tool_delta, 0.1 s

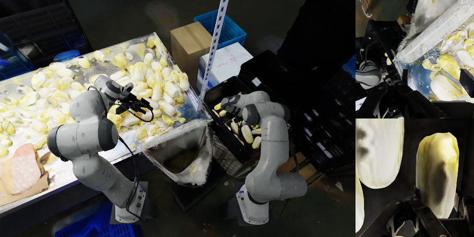R 341 1408 746, -31 93 -21, -78 -37 -51, 46. L -207 1002 630, 70 70 -16, -68 72 15, 75. Camera 1228, -2 87 50, 100 3 0

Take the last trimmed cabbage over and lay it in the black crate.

R498498504500499500460 L500500500500500500499
